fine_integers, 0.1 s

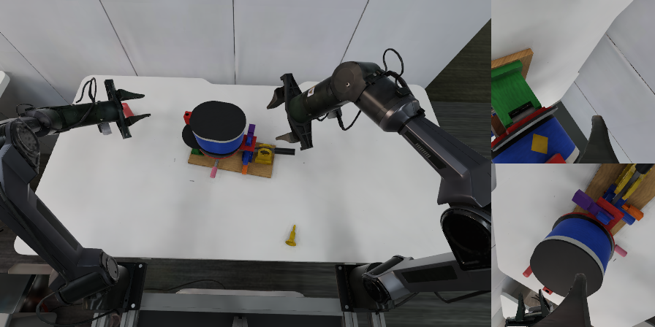R 341 -83 278, 26 46 -85, -87 -28 -41, 71. L 471 301 168, 54 -72 -44, 79 26 55, 50. Camera -12 3 765, 44 -2 -90, 0 -100 2
34080,-8330,27828,-21499,14470,592,7080,47066,30139,16821,14430,14209,-1692,5028

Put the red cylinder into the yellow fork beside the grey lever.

34089,-8344,27832,-21499,14470,592,7080,48259,33273,15746,13400,15401,-2226,5063
